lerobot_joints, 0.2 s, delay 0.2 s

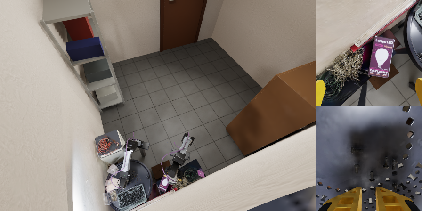R joints 1 111 76 -54 0 15, 355 -228 29, 3 0 -100, -26 -97 -1, 11. L joints -16 79 98 -83 -7 -13, 281 172 297, 46 0 -89, -1 -100 0, 93. Camera 448 92 1635, -52 -13 -85, -24 97 0
{"right_j1.pos": 0.6, "right_j2.pos": 111.0, "right_j3.pos": 76.1, "right_j4.pos": -53.6, "right_j5.pos": 0.0, "right_j6.pos": 15.3, "right_grip.pos": 12, "left_j1.pos": -15.9, "left_j2.pos": 78.7, "left_j3.pos": 98.1, "left_j4.pos": -82.7, "left_j5.pos": -7.1, "left_j6.pos": -13.3, "left_grip.pos": 100}

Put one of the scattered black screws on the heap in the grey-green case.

{"right_j1.pos": 0.1, "right_j2.pos": 111.3, "right_j3.pos": 75.8, "right_j4.pos": -53.2, "right_j5.pos": -0.1, "right_j6.pos": 14.6, "right_grip.pos": 11, "left_j1.pos": -15.9, "left_j2.pos": 78.7, "left_j3.pos": 98.1, "left_j4.pos": -82.7, "left_j5.pos": -7.1, "left_j6.pos": -13.3, "left_grip.pos": 100}
